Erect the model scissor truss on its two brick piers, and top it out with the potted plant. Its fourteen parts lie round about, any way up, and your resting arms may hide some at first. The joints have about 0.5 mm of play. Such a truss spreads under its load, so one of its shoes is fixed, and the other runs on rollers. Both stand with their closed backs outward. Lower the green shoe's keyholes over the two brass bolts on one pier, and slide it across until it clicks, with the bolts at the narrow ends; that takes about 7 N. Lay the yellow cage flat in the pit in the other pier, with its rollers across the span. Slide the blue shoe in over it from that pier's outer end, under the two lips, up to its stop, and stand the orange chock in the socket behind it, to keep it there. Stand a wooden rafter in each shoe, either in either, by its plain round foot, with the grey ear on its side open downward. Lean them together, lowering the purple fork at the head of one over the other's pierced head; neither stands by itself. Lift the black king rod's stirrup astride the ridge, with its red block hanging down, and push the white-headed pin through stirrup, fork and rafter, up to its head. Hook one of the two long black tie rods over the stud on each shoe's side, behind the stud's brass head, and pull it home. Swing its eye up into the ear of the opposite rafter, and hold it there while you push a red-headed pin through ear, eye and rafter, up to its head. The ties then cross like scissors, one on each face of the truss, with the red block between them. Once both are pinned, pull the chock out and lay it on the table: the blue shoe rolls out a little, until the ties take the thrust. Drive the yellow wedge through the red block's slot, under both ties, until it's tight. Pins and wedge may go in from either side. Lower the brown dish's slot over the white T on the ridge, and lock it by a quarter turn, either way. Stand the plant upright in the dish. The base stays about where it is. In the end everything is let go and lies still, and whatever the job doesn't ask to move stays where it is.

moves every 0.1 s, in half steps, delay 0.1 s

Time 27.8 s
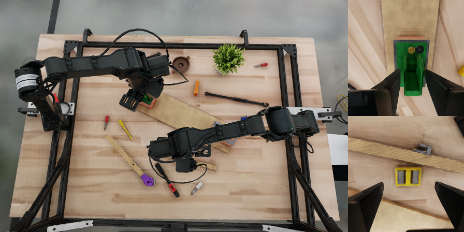C577 R512719266501600501400501503071 L472707317501600500456500410033

L500482500
L499474502
L499472502
L500472500
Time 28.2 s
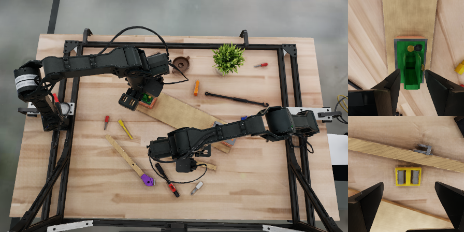C577 R512719266501600501400501503071 L472703317501600500456500410033

L500470500
L500472500
L500484500
L502494501
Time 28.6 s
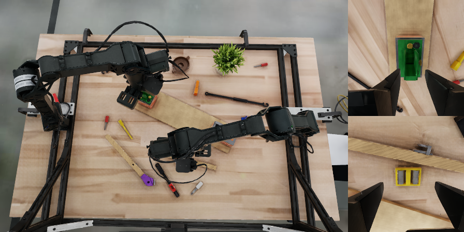C577 R512719266501600501400501503071 L472698317501600500456500410033

L500500500
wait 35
R498522499
R498544499
R500536500
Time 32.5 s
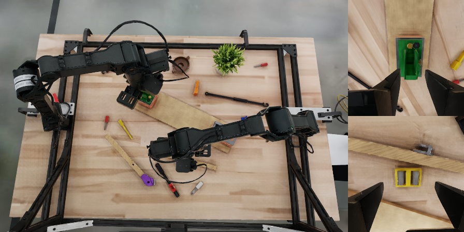C577 R511723266501600501400501503071 L472698317501600500456500410033

R502526501499500502500
R500524500
R500522500500500500485
R498512499500502500485
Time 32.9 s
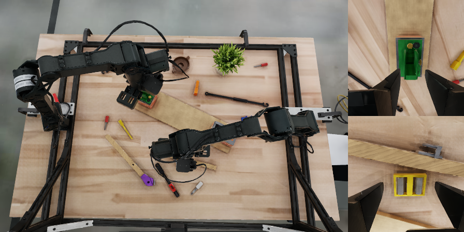C577 R512728266500600500400500503065 L472698317501600500456500410033

R501506498498500499460
R501504498498500499460
R500500500500500500460
R500500500500500500460
